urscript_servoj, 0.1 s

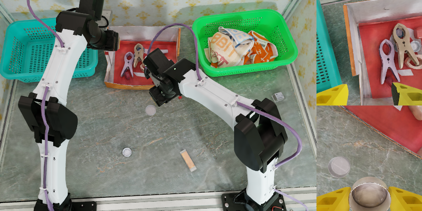R joints 37 117 96 -53 4 4, 368 -36 97, 26 12 -96, 54 -84 4, 39. L joints -12 137 143 -69 0 -6, 541 154 173, 44 -12 -89, -18 -98 4, 46. Camera 1 -2 858, 39 -1 -92, -6 -100 -1
servoj([0.6460, 2.0381, 1.6751, -0.9251, 0.0704, 0.0707]) # right
rq_move(147) # right
servoj([-0.2075, 2.3992, 2.5018, -1.1961, -0.0008, -0.1010]) # left
rq_move(129) # left

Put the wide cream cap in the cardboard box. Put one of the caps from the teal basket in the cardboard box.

servoj([0.6359, 2.0531, 1.7496, -0.9533, 0.1275, 0.1256]) # right
rq_move(166) # right
servoj([-0.1464, 2.3368, 2.4453, -1.1835, -0.0015, -0.0519]) # left
rq_move(114) # left
